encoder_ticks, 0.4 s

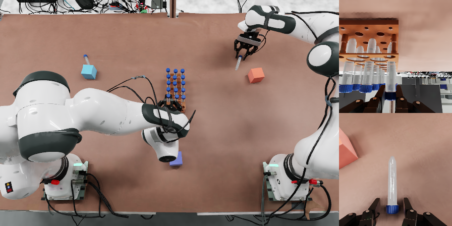R joints -12 61 30 -69 -16 106 -144, 647 -398 15, -36 13 -92, 35 94 0, 42. L joints -72 29 -6 -125 94 114 27, 338 33 109, 92 1 -39, 0 100 2, 20. Camera -91 18 1045, 35 1 -94, 0 -100 -1
1912,2743,2387,1262,1863,3249,409,42,1231,2382,1983,621,3116,3342,2358,20

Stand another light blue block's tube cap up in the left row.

1914,2745,2387,1270,1863,3245,409,38,1229,2396,1984,628,3118,3337,2349,3
